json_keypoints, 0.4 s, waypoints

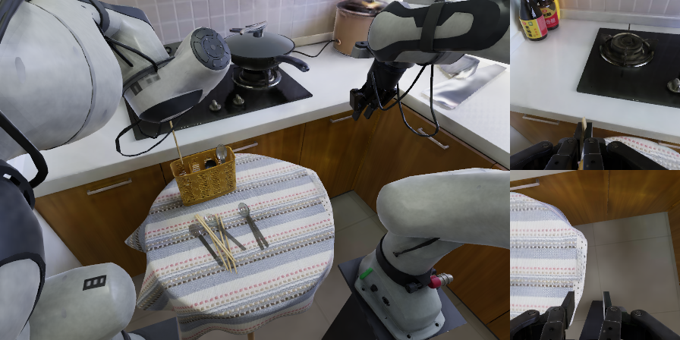R 349 -398 304, 15 8 -99, 1 -100 -7, 35. L 478 119 353, 68 26 -69, 33 -94 -4, 5. Camera -197 92 791, 65 -21 -73, -30 -95 0
{"right": {"points": [331.4, -407.4, 422.2, 349.0, -370.9, 305.9, 349.7, -425.7, 301.8]}, "left": {"points": [397.1, 87.3, 435.2, 482.3, 107.3, 352.2, 474.2, 130.7, 353.3]}}

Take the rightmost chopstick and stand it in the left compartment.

{"right": {"points": [331.3, -407.7, 422.1, 348.9, -371.2, 305.9, 349.7, -425.6, 301.8]}, "left": {"points": [391.9, 87.6, 332.7, 476.2, 109.7, 249.6, 469.7, 128.7, 250.4]}}
